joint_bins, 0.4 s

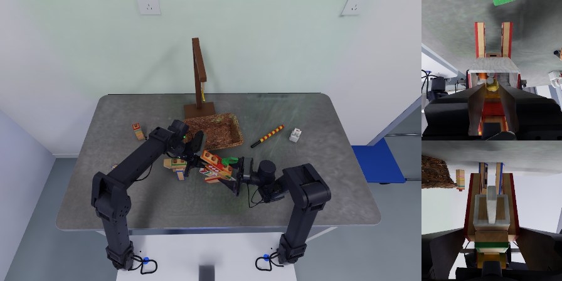R joints 13 110 29 69 -62 -16, 308 -70 110, 23 97 -4, -97 23 -5, 63. L joints -29 108 94 -56 44 70, 318 -4 168, -13 -72 -68, 97 -23 5, 16. Camera -92 -8 955, 56 -2 -83, -3 -100 1

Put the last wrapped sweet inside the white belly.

128 128 128 128 128 128 63 128 128 129 128 128 127 0
